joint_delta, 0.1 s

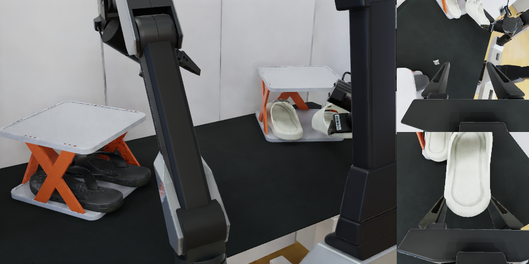R joints 45 95 -14 -20 -55 60, 243 -274 103, 67 -36 -65, -48 -88 0, 78. L joints -8 111 -112 69 -51 44, 355 150 290, 1 -80 -59, -84 -32 43, 79. Camera -490 621 553, 79 -48 -38, -52 -85 -1

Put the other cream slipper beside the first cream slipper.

R416538538322532378459 L500500500500500500516
